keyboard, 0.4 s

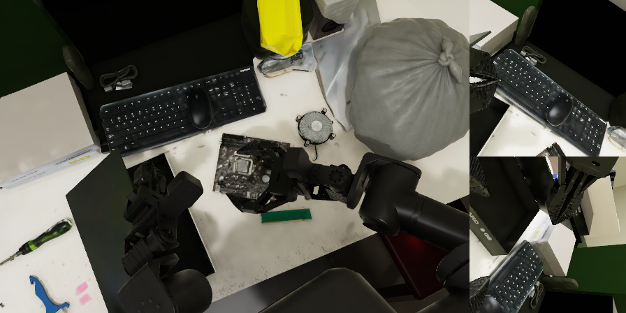R -22 892 161, -90 40 17, 24 13 96, 95. L -182 874 167, -16 69 70, 73 56 -39, 0. Camera 1117, 0 98 22, 100 0 0

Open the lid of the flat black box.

R> d59 f11 w40 k4 e14 l7 x1 L> a62 r45 s29
